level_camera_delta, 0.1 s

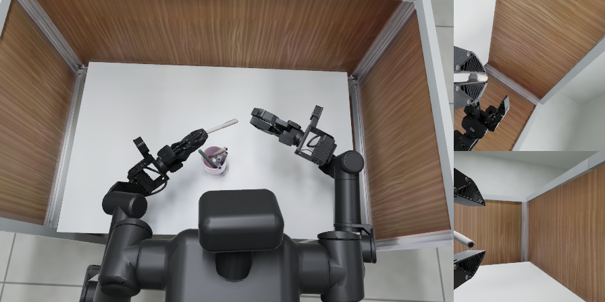R 90 1035 456, -88 1 48, 1 100 1, 61. L -76 1032 393, 78 -7 62, 48 -56 -67, 12. Camera 1267, 0 95 31, 100 0 0

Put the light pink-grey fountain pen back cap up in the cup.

R500500500500500500499 L504499506503499495488
